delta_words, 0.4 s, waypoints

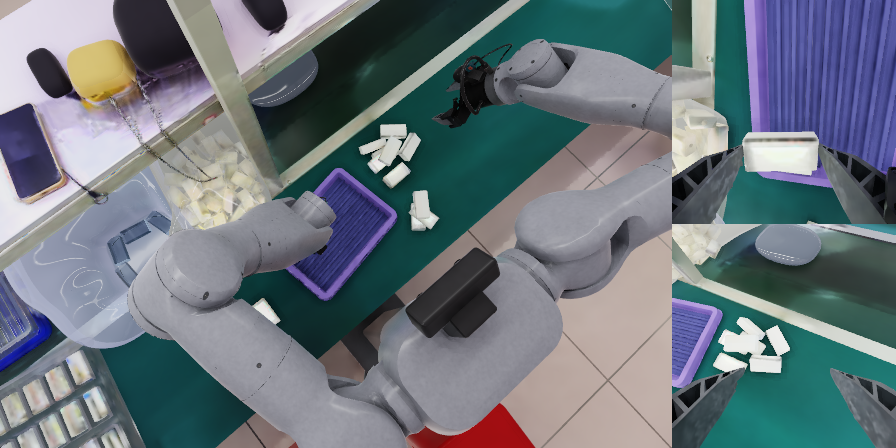R 252 898 504, -48 84 24, 46 1 89, 82. L -94 1013 215, -16 98 13, 75 21 -63, 68. Camera 1089, 0 97 23, 100 0 0

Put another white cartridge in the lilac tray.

L right 6 down 12 near 1 tipnear 3 ccw 1 tipleft 3 close 10
